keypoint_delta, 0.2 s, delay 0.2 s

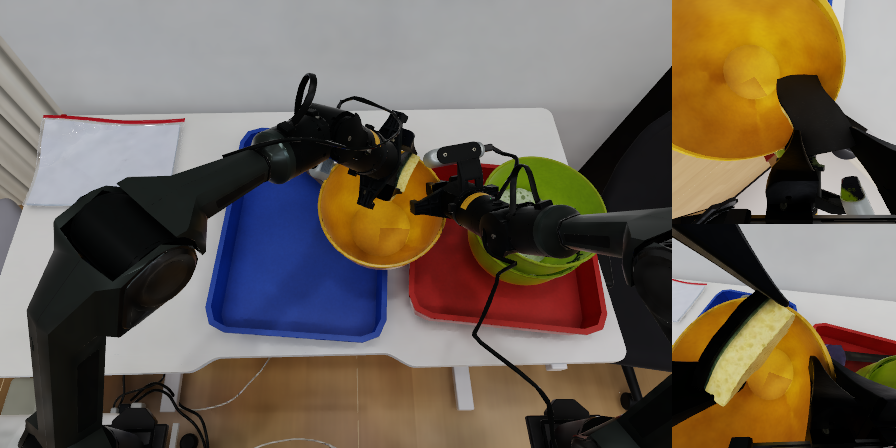R 173 650 398, -24 69 69, 96 7 26, 8. L 105 587 393, 52 80 29, 35 -51 79, 55. Camera 849, 0 89 45, 100 0 0

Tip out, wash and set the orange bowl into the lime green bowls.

R502500502511499503496498499 L526570508452547462472500516
